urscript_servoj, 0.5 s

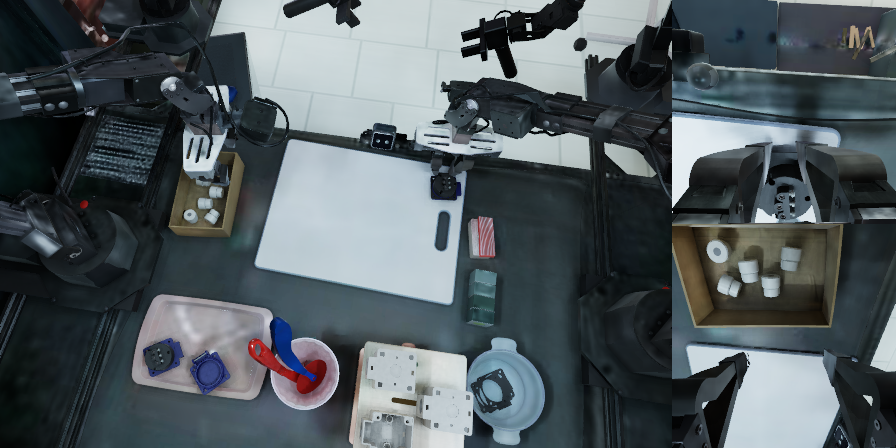R joints 44 -15 41 -7 57 45, -170 -262 112, -1 13 -99, -100 -6 0, 61. L joints -38 27 6 0 57 47, -265 125 20, 0 0 -100, -6 100 0, 19. Camera 153 -24 769, -34 -5 -94, -15 99 0
servoj([0.7686, -0.2691, 0.7214, -0.1308, 1.0031, 0.7838]) # right
rq_move(4) # right
servoj([-0.6703, 0.4627, 0.1064, 0.0019, 0.9904, 0.8185]) # left
rq_move(178) # left

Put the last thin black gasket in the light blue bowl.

rq_move(0) # right
servoj([-0.6715, 0.3432, 0.1190, 0.0045, 1.0227, 0.8153]) # left
rq_move(228) # left
